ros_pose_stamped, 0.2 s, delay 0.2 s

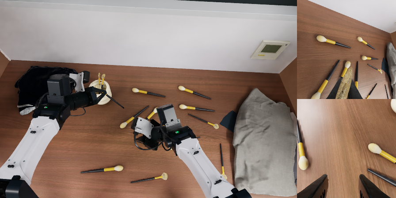R 295 -9 157, 12 72 -68, 98 -20 -4, 33. L 440 142 237, 61 -61 -51, -16 -73 67, 7. Camera 65 -45 903, 47 0 -88, 5 -100 2
right_pose: {position: {x: 0.2947, y: -0.0086, z: 0.1574}, orientation: {x: -0.713, y: -0.575, z: -0.298, w: 0.267}}
right_gripper: {position: 0.0334}
left_pose: {position: {x: 0.4403, y: 0.1420, z: 0.2365}, orientation: {x: 0.868, y: 0.046, z: 0.331, w: 0.367}}
left_gripper: {position: 0.0066}

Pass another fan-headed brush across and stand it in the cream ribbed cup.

right_pose: {position: {x: 0.2488, y: -0.0263, z: 0.1360}, orientation: {x: -0.702, y: -0.651, z: -0.237, w: 0.166}}
right_gripper: {position: 0.0336}
left_pose: {position: {x: 0.4952, y: 0.1860, z: 0.2575}, orientation: {x: 0.904, y: -0.006, z: 0.361, w: 0.231}}
left_gripper: {position: 0.0000}
